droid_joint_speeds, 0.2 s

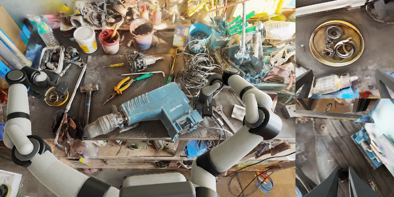R joints 29 152 31 -104 56 -80 -86, 319 -252 13, -54 12 -84, 21 98 0, 14. L joints -85 55 -71 -49 -9 -38 -78, 488 449 91, 7 16 -99, -90 43 1, 89. Camera -14 14 906, 45 -2 -89, -9 -100 -2

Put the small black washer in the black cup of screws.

[-0.10, 0.29, -0.28, 0.19, 0.51, -0.32, -0.21, 1.00, 0.00, 0.00, 0.00, 0.00, 0.00, 0.00, 0.00, 0.00]
